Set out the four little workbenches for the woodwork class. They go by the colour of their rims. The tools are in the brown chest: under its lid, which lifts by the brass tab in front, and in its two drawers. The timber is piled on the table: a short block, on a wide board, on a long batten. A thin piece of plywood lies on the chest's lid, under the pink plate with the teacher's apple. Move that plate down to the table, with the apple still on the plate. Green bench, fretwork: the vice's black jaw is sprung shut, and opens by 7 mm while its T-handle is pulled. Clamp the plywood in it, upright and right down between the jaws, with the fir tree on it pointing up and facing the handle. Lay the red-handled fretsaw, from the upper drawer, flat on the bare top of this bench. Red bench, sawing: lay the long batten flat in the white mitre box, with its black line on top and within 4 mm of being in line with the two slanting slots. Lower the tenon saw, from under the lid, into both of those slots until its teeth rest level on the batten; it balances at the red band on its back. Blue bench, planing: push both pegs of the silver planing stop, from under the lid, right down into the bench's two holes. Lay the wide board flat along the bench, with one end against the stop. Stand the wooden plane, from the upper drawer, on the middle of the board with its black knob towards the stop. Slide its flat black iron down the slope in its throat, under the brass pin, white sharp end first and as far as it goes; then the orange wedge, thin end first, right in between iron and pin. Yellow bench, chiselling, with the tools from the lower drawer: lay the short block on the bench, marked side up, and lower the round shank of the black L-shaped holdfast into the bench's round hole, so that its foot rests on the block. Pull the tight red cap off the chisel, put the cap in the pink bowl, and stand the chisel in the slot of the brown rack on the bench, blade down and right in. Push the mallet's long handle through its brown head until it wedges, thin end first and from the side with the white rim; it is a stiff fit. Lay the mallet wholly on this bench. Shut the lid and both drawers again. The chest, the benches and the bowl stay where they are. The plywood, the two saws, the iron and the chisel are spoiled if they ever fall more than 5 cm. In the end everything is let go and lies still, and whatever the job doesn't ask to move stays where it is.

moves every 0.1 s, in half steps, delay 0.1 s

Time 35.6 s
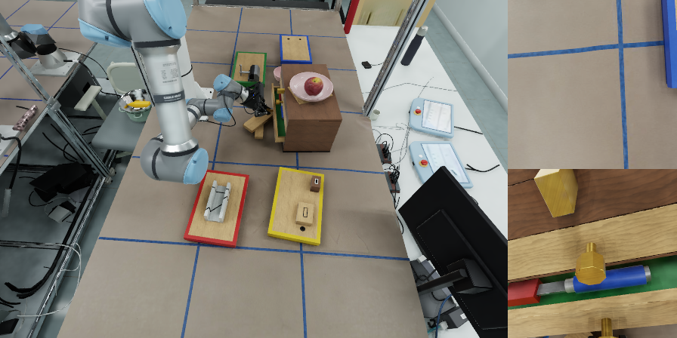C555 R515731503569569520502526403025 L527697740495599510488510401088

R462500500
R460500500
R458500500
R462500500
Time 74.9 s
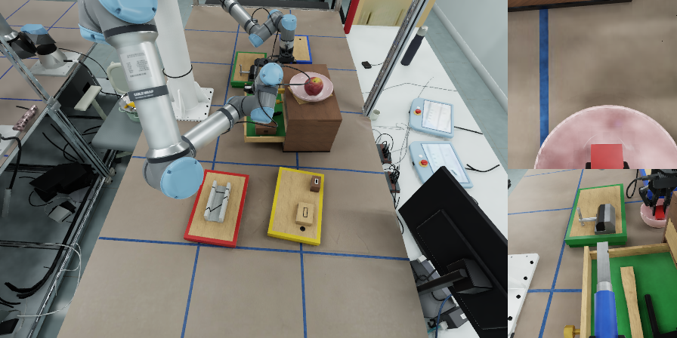C555 R498693489485577563598517502023 L539743595500600500400500506028

L498510494
L498510496
L498510496
L498508496
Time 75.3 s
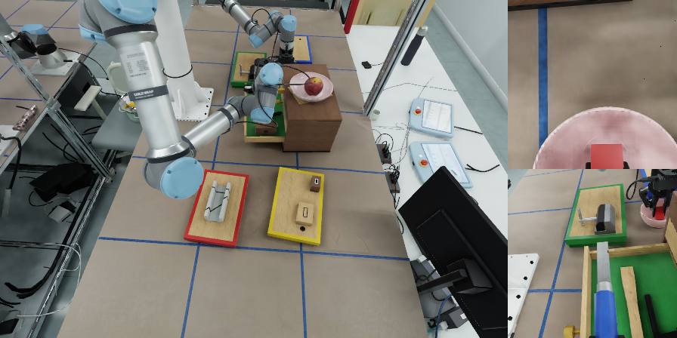C555 R498693489485577563598517502023 L539744595500600500400500506028

L498506496
L498504496
L498504496
L498502496
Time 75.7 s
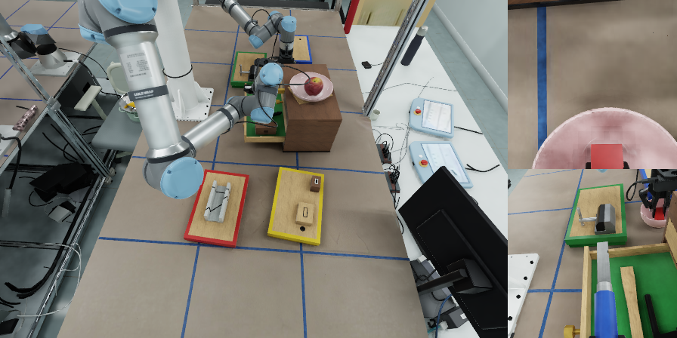C555 R498693489485577563598517502023 L539745595500600500400500506028

hold
hold
hold
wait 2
L500500502500500502514
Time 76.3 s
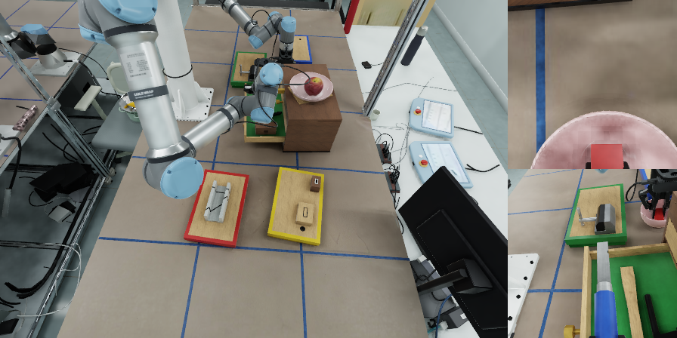C555 R498693489485577563598517502023 L539745594500600500400500506028

L500500502500500502509
L500500502500500502509
L500500502500500500509
L502498502500500500507
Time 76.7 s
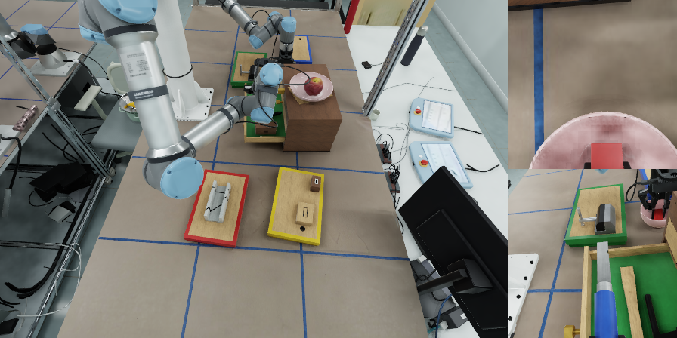C555 R498693489485577563598517502023 L539745594499600500400499506035

hold
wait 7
L500490500
L500480500
L500468500
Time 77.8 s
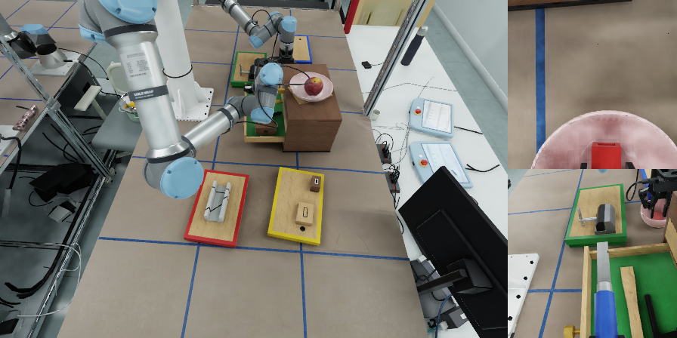C555 R498693489485577563598517502023 L539745594499600500400499506038

L500460500
L500462500
L500460502
L500458502
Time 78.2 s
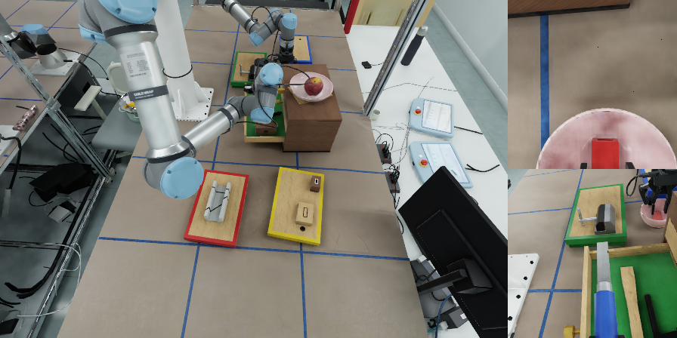C555 R498693489485577563598517502023 L539741594500600500400500506038

L500464502
L500462502
L500462502
L500470502
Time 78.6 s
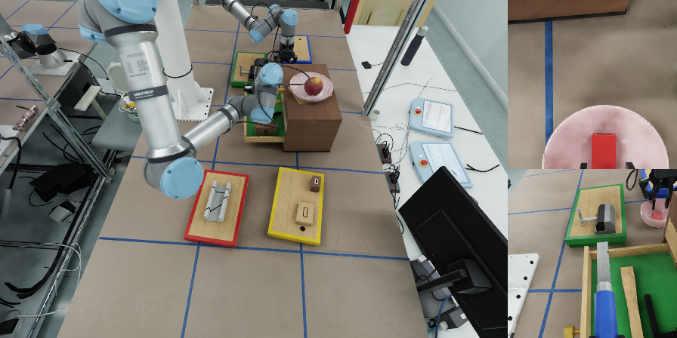C555 R498693489485577563598517502023 L539736594500600500400500506038

L500478502
L500488500500500500508
L500494500500500500508
L500498500500500500508
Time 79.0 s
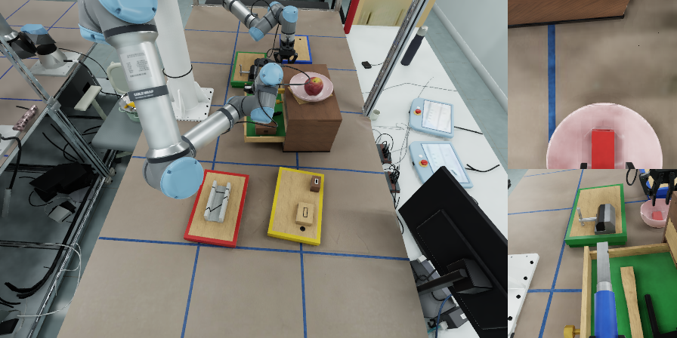C555 R498693489485577563598517502023 L539733594500600500400500506038

L500500500500500500508
hold
hold
hold
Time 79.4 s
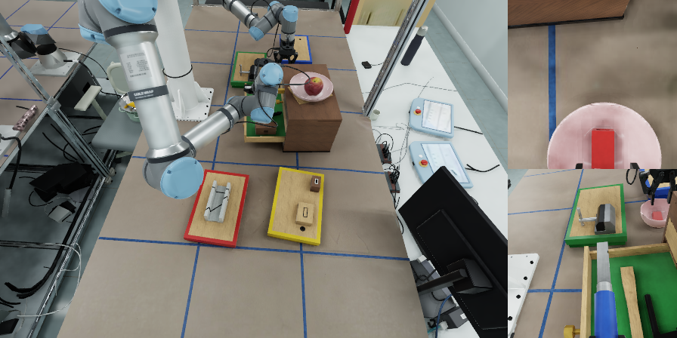C555 R498693489485577563598517502023 L539732594500600500400500506046

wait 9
R504502498498498498490
R512502493496498494490
R525504485491498484490
R539506472487496475490
R554508453478494463490
R563510433470490456490
